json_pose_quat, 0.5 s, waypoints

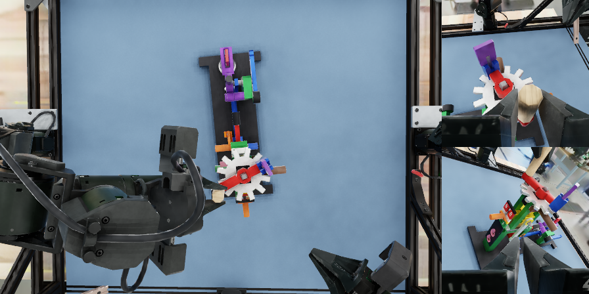R -181 -138 249, 55 73 -40, 80 -34 49, 3. L -76 21 281, -8 -78 -61, -99 11 -1, 17. Camera 4 2 697, -2 3 -100, 0 -100 -3
{"right": {"position": [-0.181, -0.138, 0.249], "rotation": [0.096, -0.616, -0.568, -0.537], "gripper": 0.003}, "left": {"position": [-0.076, 0.021, 0.281], "rotation": [0.325, 0.597, -0.671, 0.295], "gripper": 0.017}}

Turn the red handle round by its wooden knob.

{"right": {"rotation": [0.096, -0.617, -0.567, -0.537], "gripper": 0.002}, "left": {"position": [-0.099, -0.009, 0.281], "rotation": [0.324, 0.598, -0.672, 0.294], "gripper": 0.000}}
